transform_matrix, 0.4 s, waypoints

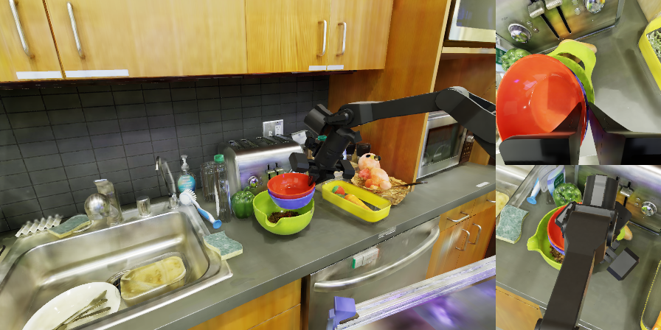R 524 120 148, 46 10 -88, -26 -94 -24, 5. Camera -8 577 452, 86 -40 -33, -44 -90 -4
matrix: 0.851 -0.258 0.458 0.524 -0.337 -0.936 0.098 0.120 0.403 -0.238 -0.884 0.148; gripper: 0.005

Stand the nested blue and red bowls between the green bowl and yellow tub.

matrix: 0.847 -0.262 0.462 0.519 -0.344 -0.934 0.102 0.115 0.405 -0.245 -0.881 0.161; gripper: 0.000
